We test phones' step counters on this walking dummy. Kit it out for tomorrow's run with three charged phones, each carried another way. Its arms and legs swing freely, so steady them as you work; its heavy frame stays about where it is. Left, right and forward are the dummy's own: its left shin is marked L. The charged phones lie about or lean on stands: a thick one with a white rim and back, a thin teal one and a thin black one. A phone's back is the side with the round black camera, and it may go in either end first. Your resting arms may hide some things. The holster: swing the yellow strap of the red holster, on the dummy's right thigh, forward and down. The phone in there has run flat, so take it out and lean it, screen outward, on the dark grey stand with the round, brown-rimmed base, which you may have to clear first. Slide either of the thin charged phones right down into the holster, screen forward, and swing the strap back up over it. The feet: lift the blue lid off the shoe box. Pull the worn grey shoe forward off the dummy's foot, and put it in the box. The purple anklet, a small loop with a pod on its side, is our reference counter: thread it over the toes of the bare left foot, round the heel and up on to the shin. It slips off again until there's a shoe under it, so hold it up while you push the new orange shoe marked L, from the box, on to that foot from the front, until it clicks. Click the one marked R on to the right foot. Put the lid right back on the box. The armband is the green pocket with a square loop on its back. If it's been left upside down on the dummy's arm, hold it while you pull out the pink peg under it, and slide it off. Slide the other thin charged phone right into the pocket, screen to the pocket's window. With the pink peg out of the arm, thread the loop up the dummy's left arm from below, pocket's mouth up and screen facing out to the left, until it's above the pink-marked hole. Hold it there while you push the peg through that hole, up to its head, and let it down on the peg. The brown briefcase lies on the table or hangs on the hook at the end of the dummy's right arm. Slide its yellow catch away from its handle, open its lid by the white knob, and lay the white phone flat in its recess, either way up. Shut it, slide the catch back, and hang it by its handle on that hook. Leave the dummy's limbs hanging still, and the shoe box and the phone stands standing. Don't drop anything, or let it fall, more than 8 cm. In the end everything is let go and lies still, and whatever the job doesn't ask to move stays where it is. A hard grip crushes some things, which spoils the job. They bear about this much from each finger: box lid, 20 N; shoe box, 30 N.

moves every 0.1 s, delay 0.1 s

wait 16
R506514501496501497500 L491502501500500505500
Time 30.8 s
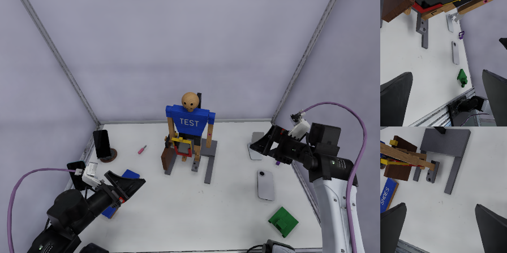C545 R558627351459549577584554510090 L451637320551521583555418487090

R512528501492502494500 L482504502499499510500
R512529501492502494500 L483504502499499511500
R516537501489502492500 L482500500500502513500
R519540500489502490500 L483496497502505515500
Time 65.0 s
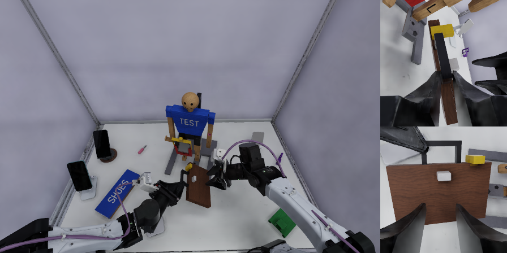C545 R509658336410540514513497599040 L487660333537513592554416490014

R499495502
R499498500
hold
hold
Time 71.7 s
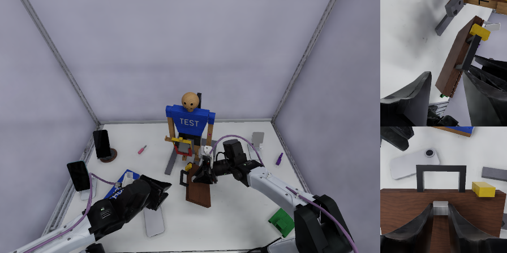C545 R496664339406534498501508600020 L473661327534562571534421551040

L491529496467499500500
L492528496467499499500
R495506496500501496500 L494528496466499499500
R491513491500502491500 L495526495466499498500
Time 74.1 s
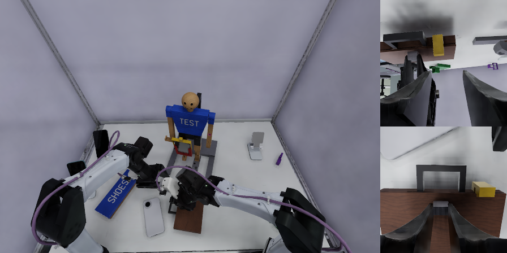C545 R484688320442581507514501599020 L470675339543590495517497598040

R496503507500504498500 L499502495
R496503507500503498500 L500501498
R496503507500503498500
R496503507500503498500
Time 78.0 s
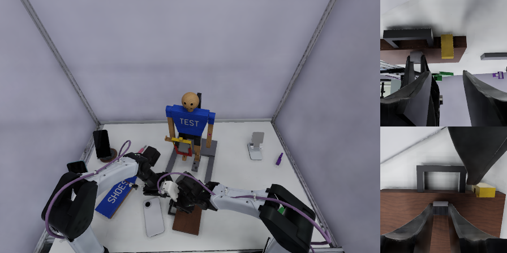C545 R483698321442581510517500598020 L475688337544590493518499598040

hold
hold
hold
L505508499
L509513498
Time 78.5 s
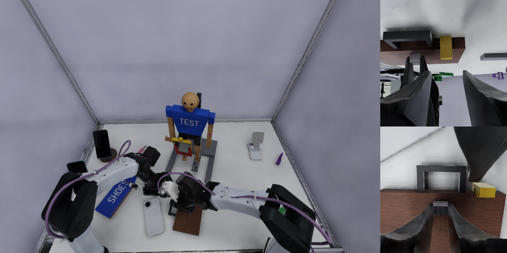C545 R483698321442581510517500598020 L475688337543590493518499598040

L511515498
L509517497
L505517497
L502517496
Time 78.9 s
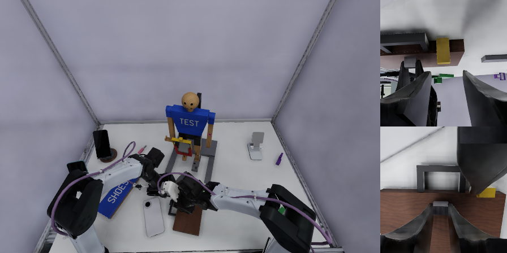C545 R483698321442581510517500599020 L479691337544590494519498598040

L501517494498498501500
L500514494
L500513494
L500514494
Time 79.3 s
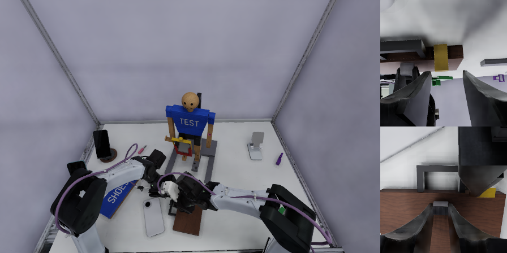C545 R483698321442581510517500599020 L480694338544590495518497598040

L500516493
L499515492497500501500
L498512492
L497508493
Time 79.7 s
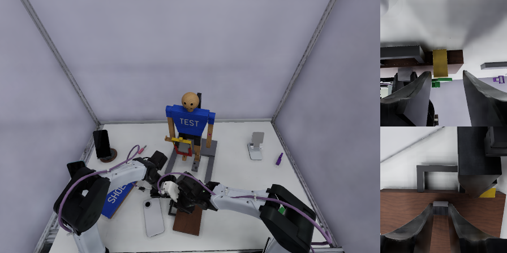C545 R483698321442581510517500599020 L481696338544590494517498598040

L496507493
L496507492
L497506493
L498503496
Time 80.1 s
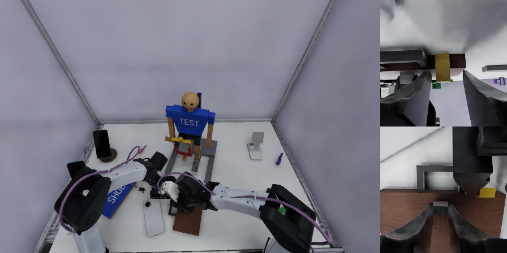C545 R483698321442581510517500599020 L481698337543590493517499598040

hold
hold
L500500499500500500460
L500500499500500500460
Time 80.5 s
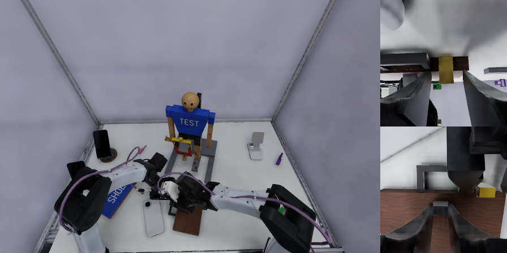C545 R483698321442581510517500599020 L480698336543590493517499598033

L500500499500500500475
L500500499500500500484
L500500499500500500484
L500500499500500500484
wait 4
L501500504
L502499508
L503499512
L503499516
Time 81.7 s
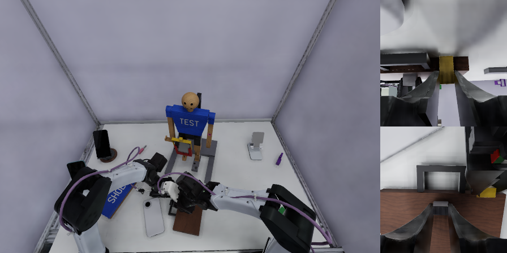C545 R483698321442581510517500599020 L480698336543590493517499598018

L503499516
L503499515
R498499501 L503499515
R498499501 L503499516
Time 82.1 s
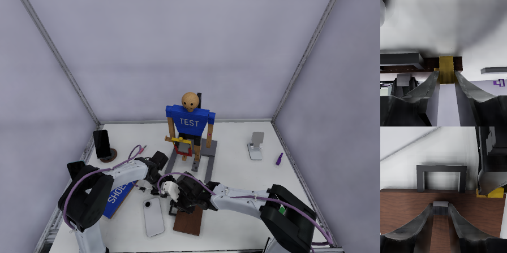C545 R483698321443581510517500598020 L481698338543590493518500598018

R498499501 L502499513
R498499501 L501499510
R498499501 L501499508
L501499507
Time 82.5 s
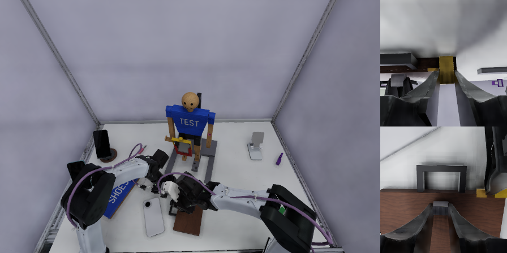C545 R483698321443581510517500598020 L482698340543590493518500598018

R498499501 L501499505
L500499504
L500499503
L500499503
L500499503
L500499503
L500499503
L500499502
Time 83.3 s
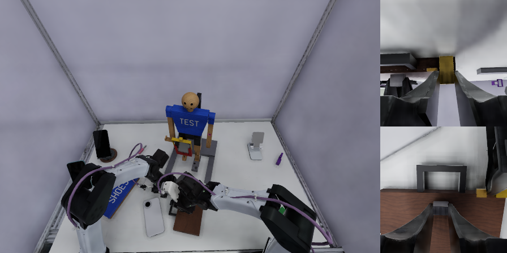C545 R483698321443581510517500598020 L482698341543590493518500598018

hold
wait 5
R502489500501500505500
R505479499502500509500
R510470498503500513500
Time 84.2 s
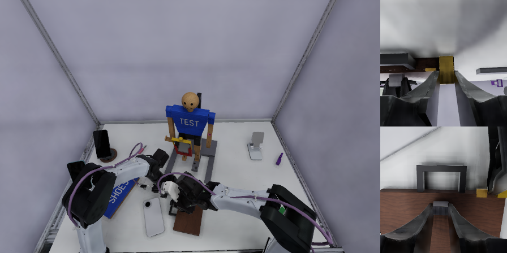C545 R484698321442581510517500598020 L482698341543590493518500598018

R514463497504500516500
R519463496504499517500 L497502501
R521466495504499516500 L495504501501499503490
R525472495504499515500 L495504502501499503490
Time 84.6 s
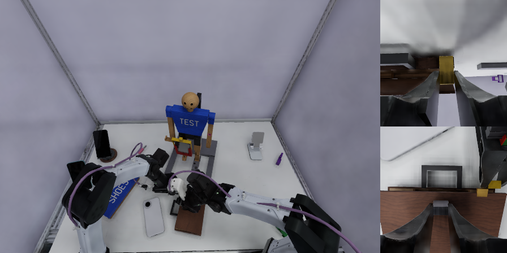C545 R487688320430571512518500598020 L483697341546588491518500598018

R528477494503499514500 L495504501501499503490
R532483493503499514500 L495504501501499503490
R534487493503499513500 L496503501
R535492492503500513500 L497503500
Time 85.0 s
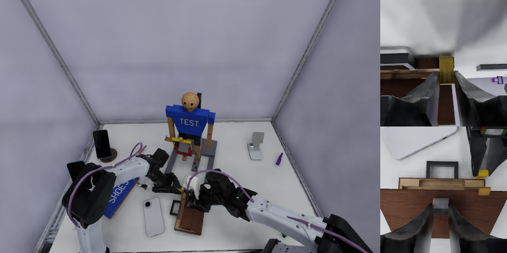C545 R494680319419557514517500599020 L483697341545589492518500598018

R535496491502500512500 L498502499
R535501491502499512500
R535504491502499512500
R525506493501499508500
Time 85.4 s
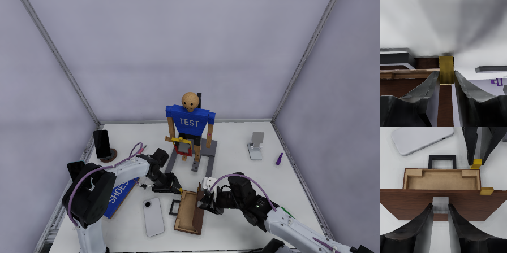C545 R505676317411543516518500598020 L482698341543590493518499598018

R522509493501499507500 L500501498
R519511494501499507500
R521512494501500507500
R516511495501500505500
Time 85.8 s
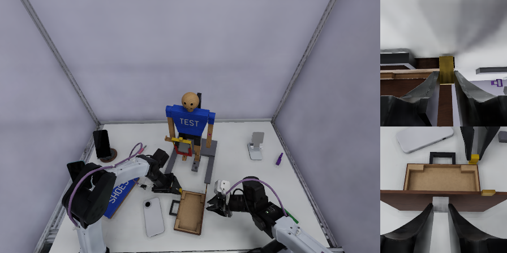C545 R511677316407534516517500599020 L482698341543590493517500598018

R513511495500500503500
R511512496500500503500
R512512495
R512513495500500503500
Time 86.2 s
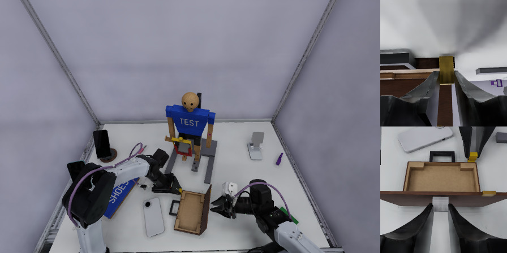C545 R515678316406528517517500598020 L482698341543590493517500599018

R511513495
R511514495500500502500
R510513496500500502500
R508512496
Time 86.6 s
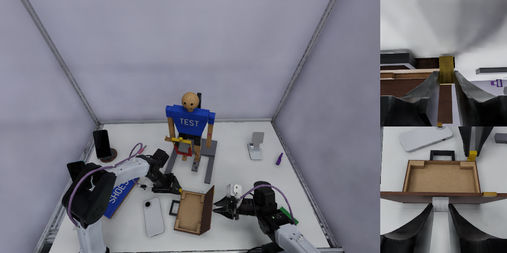C545 R517679315404524517517500599020 L482698341543590493517500599018

R505511497
R503510497
R503510497
R503510497
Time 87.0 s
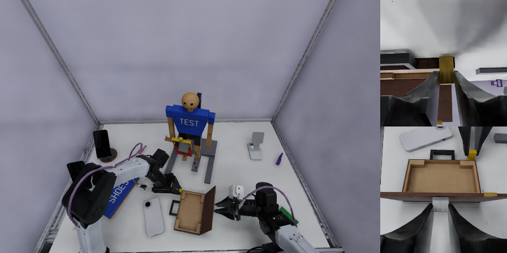C545 R518679315404523517517500599020 L482698341543590493517500599018

R503510497
R502509497
R502509497
R502508498
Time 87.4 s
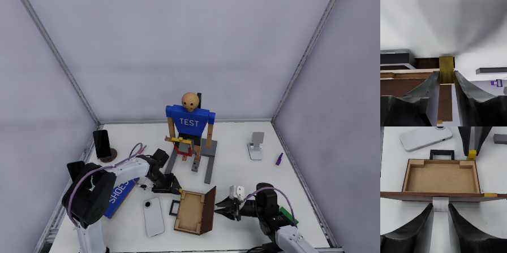C545 R518680315404522517517498599020 L482698341543590493517500599018

R501507498498500498500
R501506498497501498500
R501505498497501498500
R501505498497501499500
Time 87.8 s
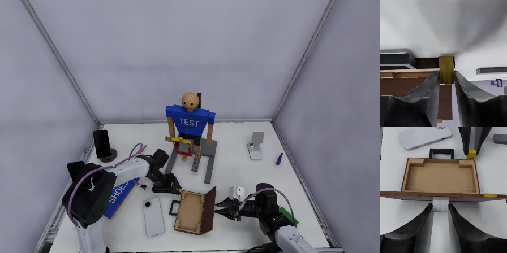C545 R519680315404522517517497599020 L482698341543590493517500598018

R501505498496501499500
R501506497496501499500
R501505498496501499500
R501505498496501499500
R501505498496501499500
R501505498496501499500
R501505498496501499500
R501505498496501499500 L500499500500500500518
R501505497497501499500 L500499500500500500518
R501505497497501499500 L500499500500500500516
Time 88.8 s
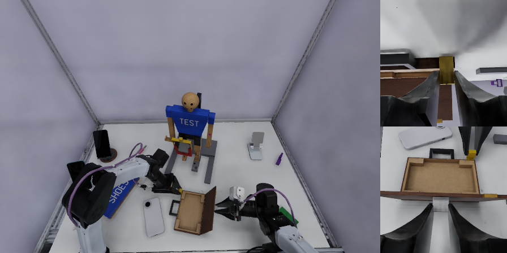C545 R519680315404522517516497599020 L482698341543590493517500599025

R500505497496501499500
R500505497496501499500
R500505497496501499500
R501505498496501499500
R501505498496501499500 L494484501
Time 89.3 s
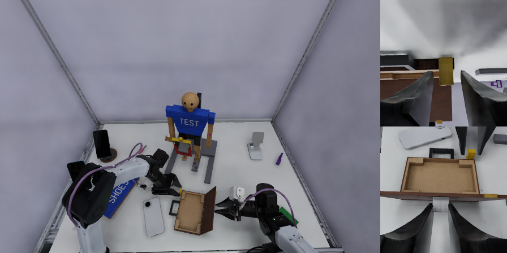C545 R519680315404522517517496599020 L481698341542590493517500599034

R501505498496501499500 L487470502
R501504499497501499500 L480465499502507501540
R501503499497501499500 L479461497507514502540
R501503499 L481470493509522504540
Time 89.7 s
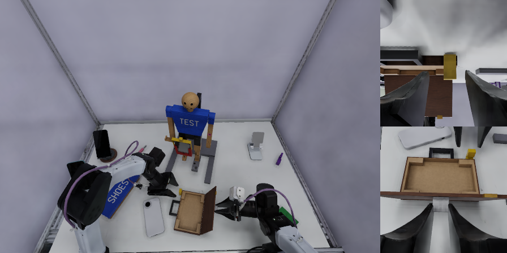C545 R519680315404522517517496599020 L477695341541591491517502598059

R501503499 L481482487509526506518
R500503499 L480491485509527508513
R500503499 L479494485510527508500
R500503499 L479493487511527508500
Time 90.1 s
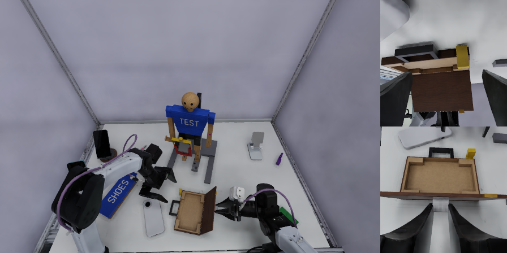C545 R519680315404522517517497598020 L472691337534593488538498593090

R500503499 L479492488511528508500
R500503499 L479494487511528508500
R500503499 L479496486510529509500
R500503499 L479497485510529509500
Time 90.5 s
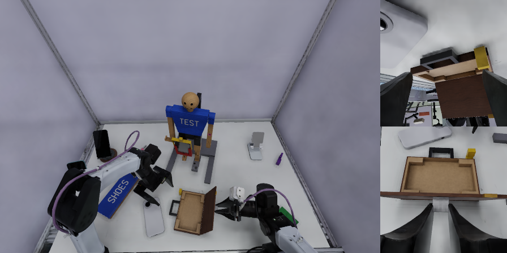C545 R519680315404522517517497598020 L466691333525596489559494581090

R500503499 L478498483509529510500
R500503499 L478499481509529510500
R500502499 L479499482509528509500
R500502499 L484498487507522507500
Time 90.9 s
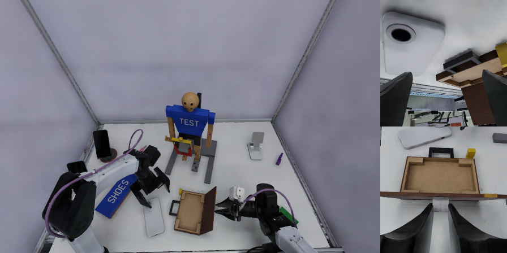C545 R519680315404523517517497598020 L461691329515598491577494564090

R500502499 L486498490506520507500
R500502499 L488499492506518506500
R500502499 L489499491506517506500
R500502499 L490498492506515505500
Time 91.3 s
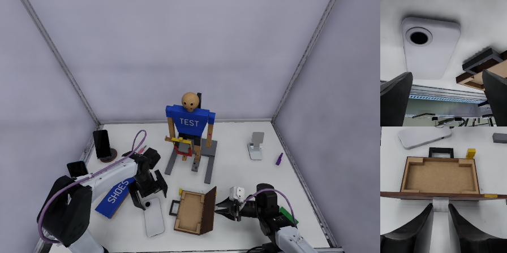C545 R519680315404523517517497598020 L456691325508599493587497550090

R500503499 L491497495506514505500
R500503499 L492498495506514505500
R500503499 L491499495505514505500
R500503499 L494498496505512504500
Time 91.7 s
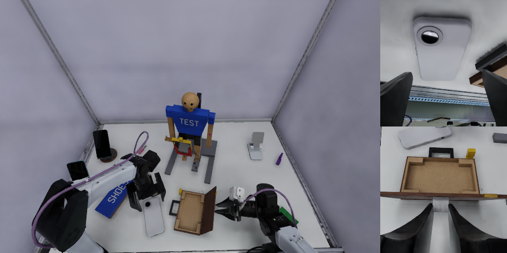C545 R519680315404523517517497598020 L454691322503600495592499540090

R500503499 L496498499504509502500
R500503499 L498497500504506501500
R500502499 L500498501503504501500
R500502499 L500498501503503501500
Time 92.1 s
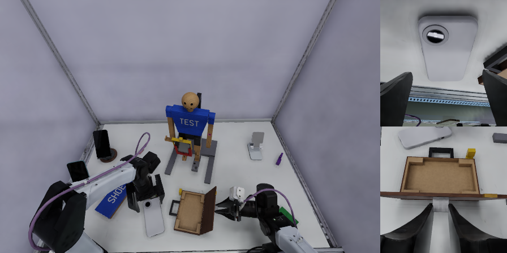C545 R519680315404523517517497598020 L452691321502600496594500534090

R500502499 L501498502503503501500
R500502499 L501497502503503501500
R500502499 L501498502502502500500
R500502499 L501499502
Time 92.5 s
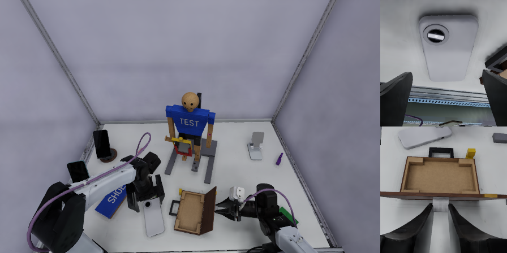C545 R519680315404523517517497598020 L452691321500600497595500532090

R500502499 L501500502
R500503499 L501500502
R500503499 L501500502
R500502499
R500502499
R500503499 L501510501
R500503499 L502518501
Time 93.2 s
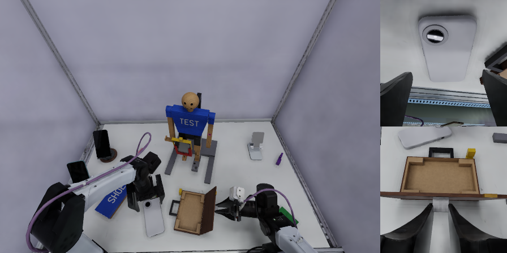C545 R519680315404523517517497598020 L452691321501600498595500531090

R500503499 L502523500
R500502499 L501525499
R500502499 L501524500
R500502499 L501521499
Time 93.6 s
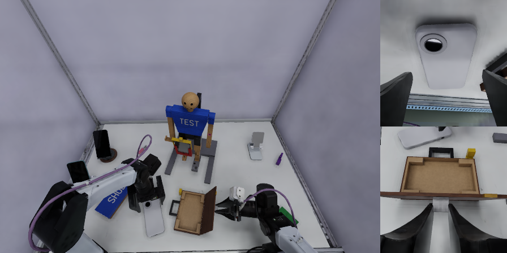C545 R519680315404523518517497598020 L453695322501600500595499531090

R500502499 L501519499
R500502499 L500515498
R500502499 L500515498
R500502499 L499516497
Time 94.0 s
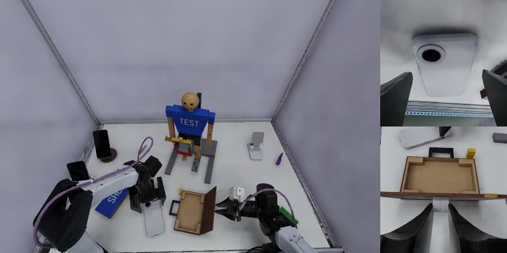C545 R519680315404523518517497598020 L453698323502600501595498531090

R500502499 L499517496
R500502499 L499516495497500502500
R500503499 L499513496
R500503499 L499510496
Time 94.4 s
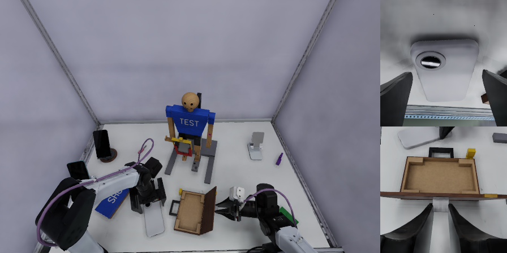C545 R519680315404523518517497598020 L453701323502600501595498531090

R500503499 L498509496
R500502499 L498508495497500502500
R500502499 L498508495497500502500
R500502499 L498507495
